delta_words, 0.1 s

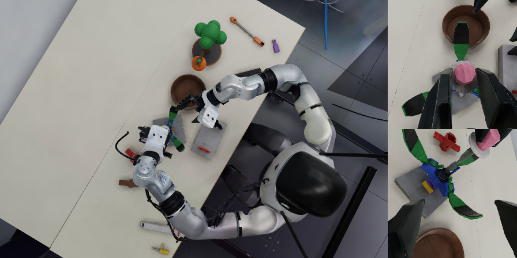R -19 913 77, -71 58 -40, -70 -52 48, 69. L -92 893 23, 24 71 66, 94 -1 -33, 19. Camera 1083, 0 100 4, 100 0 0

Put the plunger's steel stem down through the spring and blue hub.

R tipaway 0 open 1 L down 6 away 1 tipaway 0 close 12
